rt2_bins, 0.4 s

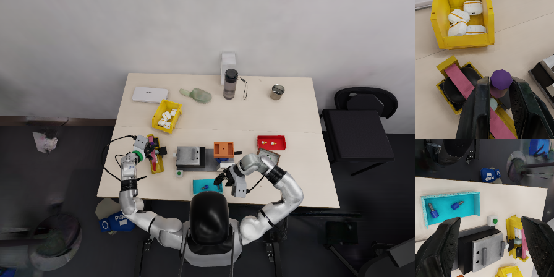R 175 -47 236, -27 57 -77, 0 80 60, 56. L 403 266 136, 71 -41 -57, -50 -87 1, 17. Camera 2 0 1058, 41 0 -91, -4 -100 -2

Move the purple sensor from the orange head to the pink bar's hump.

0 128 128 128 128 128 128 79 129 137 124 127 129 132 250
